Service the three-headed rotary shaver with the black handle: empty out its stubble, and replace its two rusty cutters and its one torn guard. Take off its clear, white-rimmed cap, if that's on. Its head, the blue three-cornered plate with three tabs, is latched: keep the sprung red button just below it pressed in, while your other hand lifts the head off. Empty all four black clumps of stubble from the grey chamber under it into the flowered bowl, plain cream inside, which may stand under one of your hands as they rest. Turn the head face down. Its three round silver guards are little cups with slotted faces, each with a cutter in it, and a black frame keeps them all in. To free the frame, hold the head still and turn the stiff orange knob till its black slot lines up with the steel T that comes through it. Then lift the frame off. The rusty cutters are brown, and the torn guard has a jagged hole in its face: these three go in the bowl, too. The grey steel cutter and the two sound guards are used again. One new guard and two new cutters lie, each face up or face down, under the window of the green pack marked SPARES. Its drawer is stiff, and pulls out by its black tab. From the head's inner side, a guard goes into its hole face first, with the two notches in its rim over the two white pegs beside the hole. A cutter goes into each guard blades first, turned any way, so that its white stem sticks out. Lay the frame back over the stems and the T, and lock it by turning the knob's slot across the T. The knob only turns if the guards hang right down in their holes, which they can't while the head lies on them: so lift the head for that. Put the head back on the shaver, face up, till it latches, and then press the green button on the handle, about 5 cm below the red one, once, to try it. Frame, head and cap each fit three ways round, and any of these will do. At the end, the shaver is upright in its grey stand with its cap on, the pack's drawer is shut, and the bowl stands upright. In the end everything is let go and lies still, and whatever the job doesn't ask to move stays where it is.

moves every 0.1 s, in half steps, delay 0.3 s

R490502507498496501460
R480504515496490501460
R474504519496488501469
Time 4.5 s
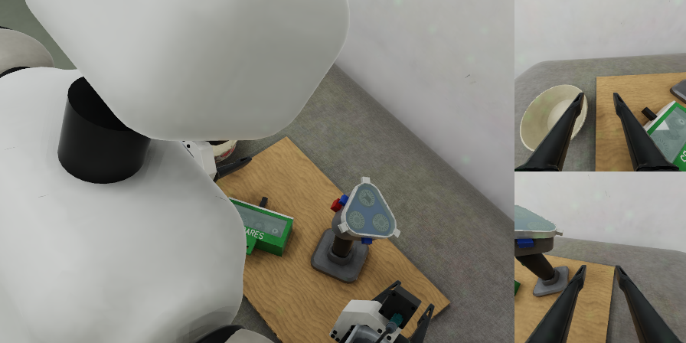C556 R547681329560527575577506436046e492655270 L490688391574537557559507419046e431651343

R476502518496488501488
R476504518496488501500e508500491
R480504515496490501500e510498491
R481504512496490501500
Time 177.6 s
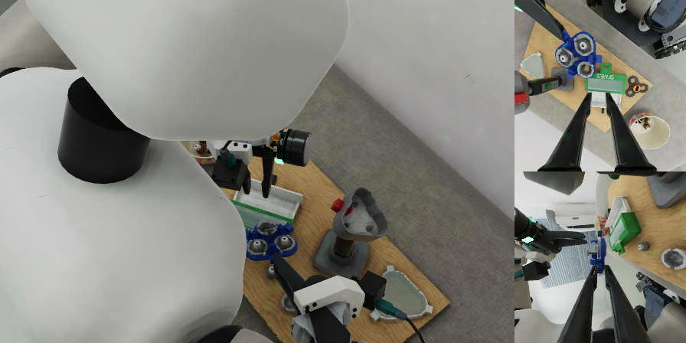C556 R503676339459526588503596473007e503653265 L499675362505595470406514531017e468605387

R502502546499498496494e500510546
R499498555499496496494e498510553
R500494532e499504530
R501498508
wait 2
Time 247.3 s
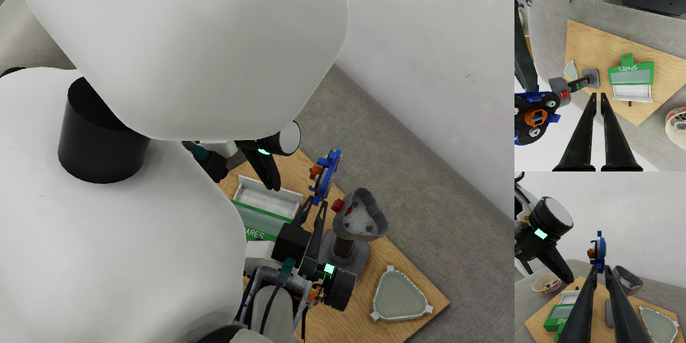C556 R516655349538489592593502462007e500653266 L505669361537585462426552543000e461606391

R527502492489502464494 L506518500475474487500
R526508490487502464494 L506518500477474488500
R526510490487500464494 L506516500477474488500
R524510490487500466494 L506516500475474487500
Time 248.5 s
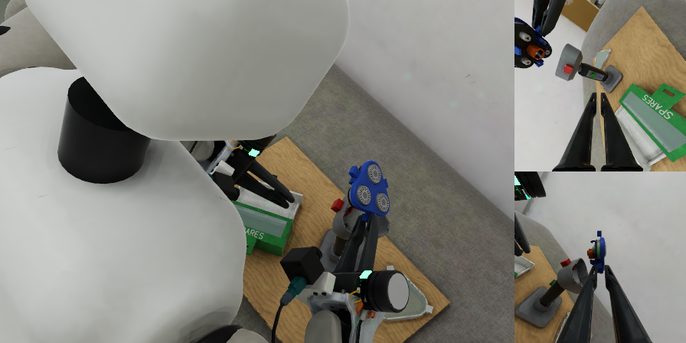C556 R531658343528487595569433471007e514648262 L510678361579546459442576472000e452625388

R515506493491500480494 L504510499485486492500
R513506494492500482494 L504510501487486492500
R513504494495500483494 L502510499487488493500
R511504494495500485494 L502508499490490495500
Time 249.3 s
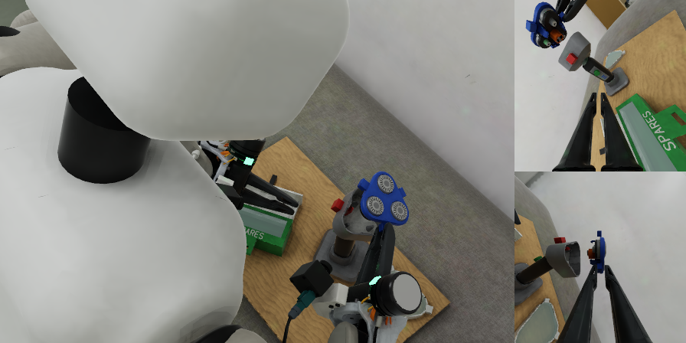C556 R536660341524490597549415479007e518646261 L511681361590529469458574448000e451633383

R502504499498500494494 L500510500489488493500
L499506498494494495500
R500504500
R498506501
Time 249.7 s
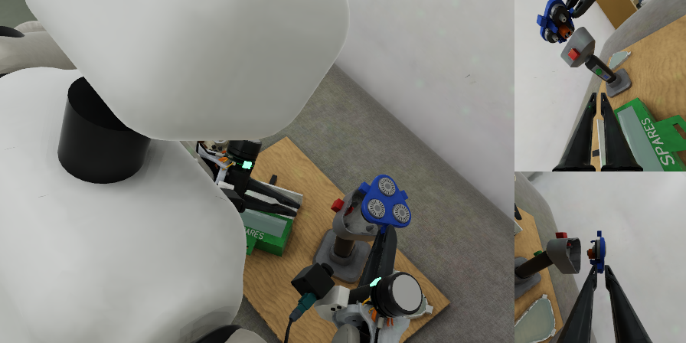C556 R536661341524492597545413481007e518646261 L512683361594522475468571438000e449637380

R496504501 Le487508493
R498504501 Le485510492
R498504501 L497504503
R498504501
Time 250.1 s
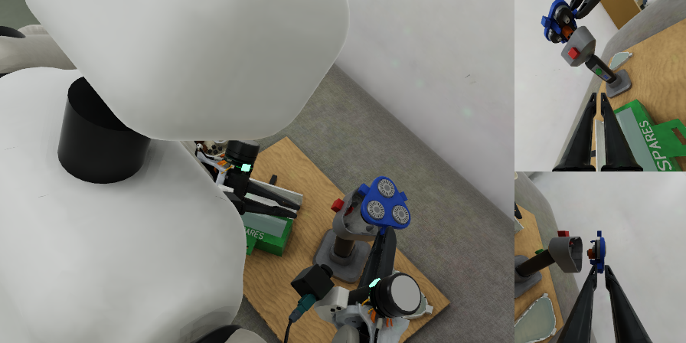C556 R536662341524492597545413482007e518646261 L512683361595521475468571437000e448638378

R498504501
R498504501
R496504501
R496504501
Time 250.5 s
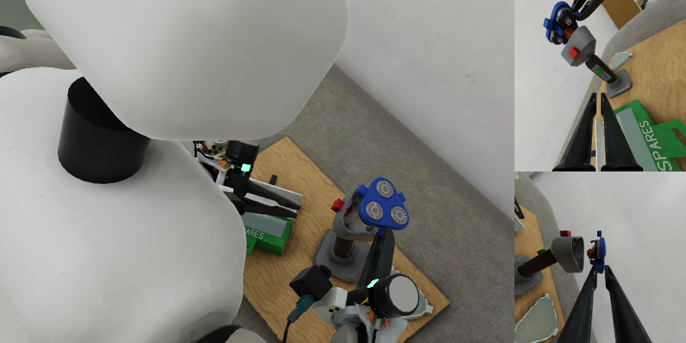C556 R536663341524492597545413482007e518646262 L512683361595521476468571437000e447640378

R498506501
R498506501501500497494 Le490506495
Le490506495
hold
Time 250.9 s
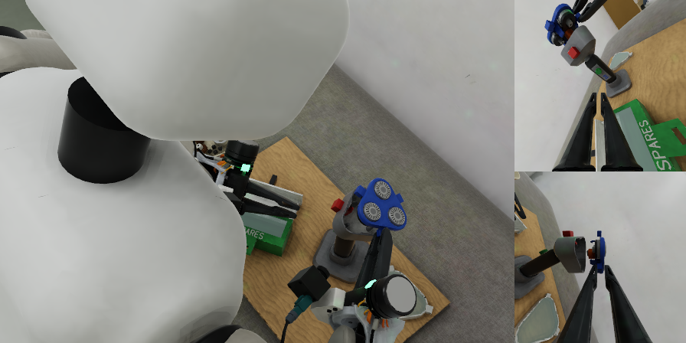C556 R536664341524492597545413482007e518646262 L512683361595521476468571437000e447640377

hold
hold
R498500501
R496502501501498497494
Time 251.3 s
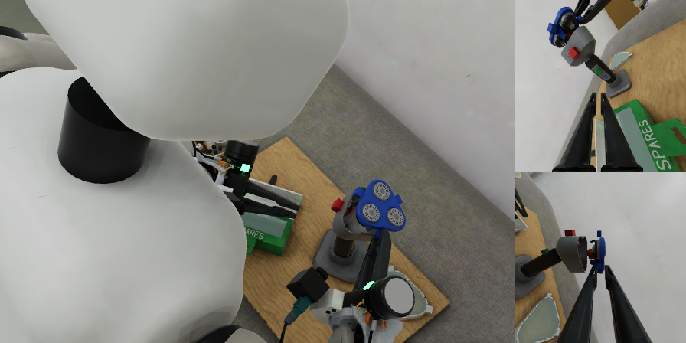C556 R535665341524491597544412481007e517647263 L512683361595521476468571437000e446640377

R496504501
R498506501501498497494
R498506501501498497494
R496504501501498497494
R496504501503496497494
R498504501
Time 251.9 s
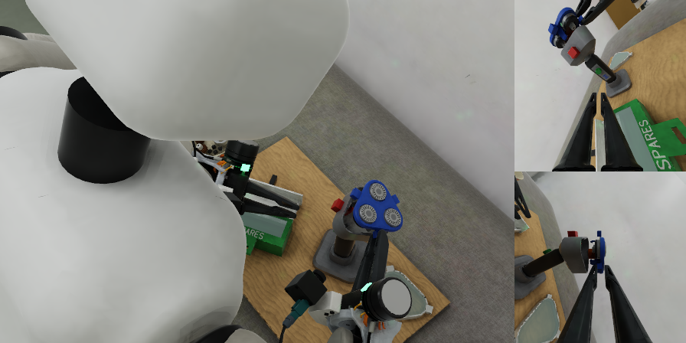C556 R535665341522490597543412481007e517647263 L512683361595521476468571437000e446640377

R498504501e488508502
R498504501e486508502
R498506501
R498506501
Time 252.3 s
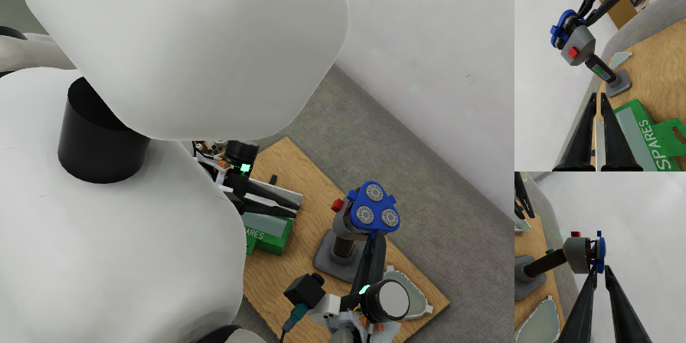C556 R534666342520488597541411481007e517648264 L512683361595521476468571437000e446640377

R498506501
R498506501
R498506501
R498506501
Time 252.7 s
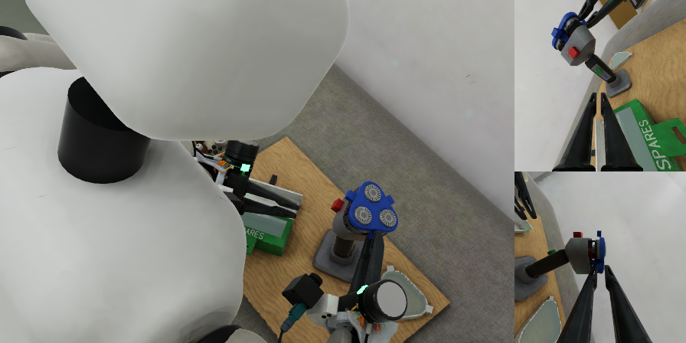C556 R534667342520488597541411480007e515649265 L512683361595521476468571437000e446640377

R498504501
R498504501e486506502
R498504501e484508503
R498506501
